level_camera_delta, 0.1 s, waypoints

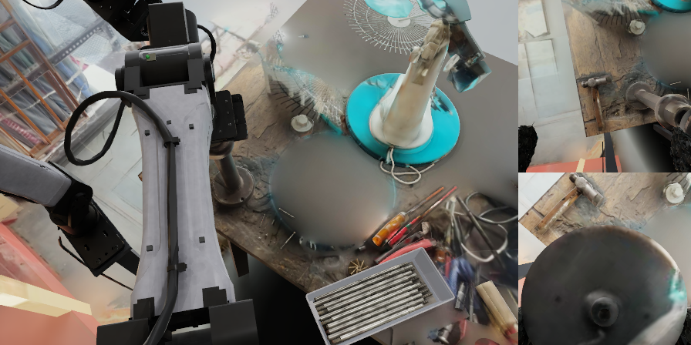R -83 493 327, 3 93 38, 99 -8 13, 83. L -173 387 461, 36 88 31, 68 -2 -74, 94. Camera 822, 0 89 46, 100 0 0

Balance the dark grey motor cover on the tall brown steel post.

R501511511505501501487 L500500500
